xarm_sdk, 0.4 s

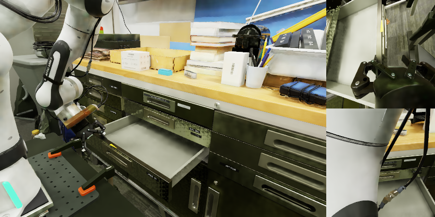R 329 206 53, 30 -57 -77, -94 -4 -34, 88. Camera 6 -491 535, 67 64 -38, 69 -72 1
arm.set_servo_cartesian([329.2, 205.5, 53.2, -156.0, -32.9, -101.4])
arm.set_gripper_position(850)

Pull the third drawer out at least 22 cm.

arm.set_servo_cartesian([327.7, 222.3, 47.3, -156.1, -31.6, -100.3])
arm.set_gripper_position(848)
